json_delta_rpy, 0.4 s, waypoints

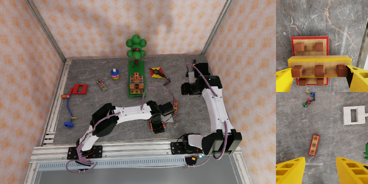R 270 -311 217, 41 0 -91, 1 -100 0, 47. L 138 -138 48, 4 -21 -98, -99 -12 -1, 77. Camera -175 4 956, 52 -3 -85, -5 -100 0

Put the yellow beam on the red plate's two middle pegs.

{"right": {"position": {"x": 0.2, "y": 0.2, "z": 0.0}, "rotation": {"roll": 0.0, "pitch": 0.0, "yaw": -0.4}}, "left": {"position": {"x": -0.7, "y": 1.6, "z": -8.6}, "rotation": {"roll": 0.9, "pitch": 0.4, "yaw": -0.5}, "grip": 0.44}}
